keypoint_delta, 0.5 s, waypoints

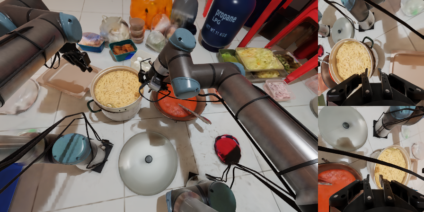R -1 516 365, -33 94 10, -90 -34 27, 36. L -305 519 457, 32 94 -10, -90 34 27, 36. Camera 773, 10 88 46, 99 -12 0

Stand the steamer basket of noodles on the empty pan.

R484545504495498500505502497 L520559491505498499494502503
